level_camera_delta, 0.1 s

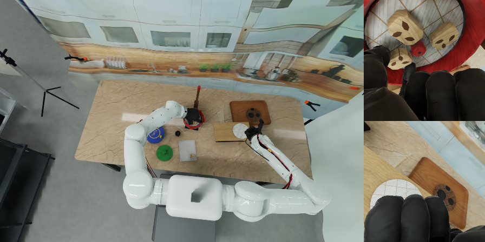R 461 1128 480, -3 2 100, 1 -100 2, 89, tips -67 -87 183, -54 -211 202, -24 -119 108, -11 -113 98, 0 -120 88. L 108 1233 530, 4 99 -12, 93 0 36, 28, tips -43 133 201, -33 163 194, -32 128 106, -16 126 95, -5 130 83. Camera 1332, 1 92 40, 100 -1 0

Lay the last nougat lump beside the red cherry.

R500500500500500500501t500500500i500500500 L500490499500500500503t500500500i500500500
